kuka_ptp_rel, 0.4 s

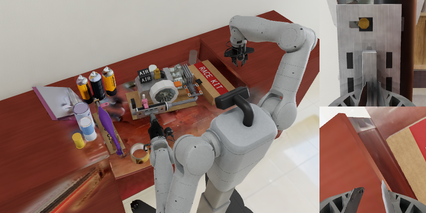R joints -114 63 94 -91 26 -47 64, 399 -382 228, -7 -26 -96, 52 82 -26, 24. L joints 126 -57 -83 -128 66 8 6, 404 158 121, 96 -28 2, 2 -1 -100, 12. Camera -363 525 1178, 57 -31 -76, -48 -88 0

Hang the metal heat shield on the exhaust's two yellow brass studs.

R: GRIP(24.9)
L: PTP_REL {A1 -0.99, A2 -0.13, A3 0.40, A4 0.40, A5 0.01, A6 0.04, A7 -0.44}
L: GRIP(0.0)
